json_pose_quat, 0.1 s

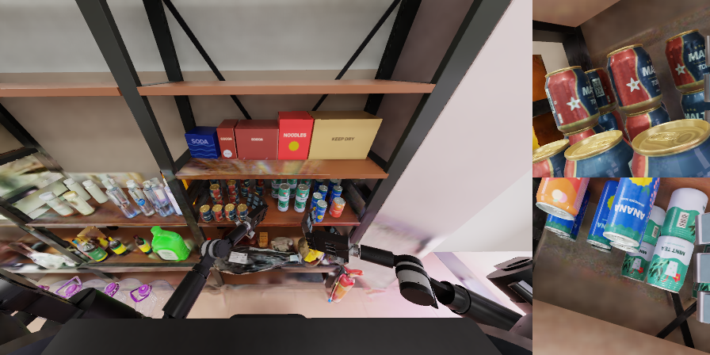R 478 -276 121, 89 -46 -1, -43 -83 -37, 73, tips -111 -56 137, -129 -137 140, -105 -157 138, -80 -176 130. L 610 149 79, 53 85 1, 78 -49 38, 86, tips -110 52 140, -138 149 138, -114 170 136, -88 187 129. Base. Camera 37 1 720, 81 0 -58, 0 -100 -1
{"right": {"position": [0.478, -0.276, 0.121], "rotation": [0.034, 0.647, -0.293, 0.703], "gripper": 0.073, "thumb": [-0.111, -0.056, 0.137], "index": [-0.129, -0.137, 0.140], "middle": [-0.105, -0.157, 0.138], "ring": [-0.080, -0.176, 0.130]}, "left": {"position": [0.610, 0.149, 0.079], "rotation": [0.217, -0.539, -0.454, -0.676], "gripper": 0.086, "thumb": [-0.110, 0.052, 0.140], "index": [-0.138, 0.149, 0.138], "middle": [-0.114, 0.170, 0.136], "ring": [-0.088, 0.187, 0.129]}, "base": [0.000, 0.000, 0.000]}

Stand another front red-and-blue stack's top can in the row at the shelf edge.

{"right": {"gripper": 0.072, "middle": [-0.104, -0.157, 0.138], "ring": [-0.080, -0.175, 0.130]}, "left": {"position": [0.604, 0.148, 0.097], "rotation": [0.214, -0.542, -0.465, -0.666], "gripper": 0.085}}
